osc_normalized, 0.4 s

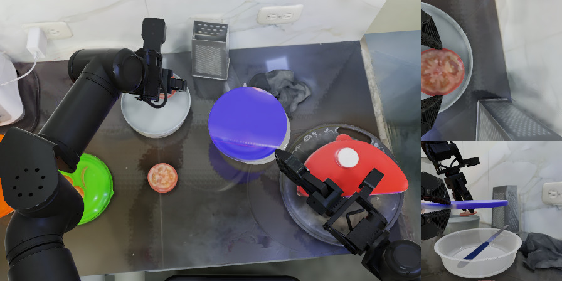R 435 -63 133, 72 69 -11, -8 -8 -99, 9. L 636 220 75, 36 -3 -93, -8 -100 0, 67. Camera 185 90 1022, 30 0 -95, 1 -100 0

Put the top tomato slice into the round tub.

[0.000, 0.000, 0.000, 0.000, 0.000, 0.000, 1.00, 0.000, -0.005, -0.120, -0.004, 0.006, -0.001, -0.74]
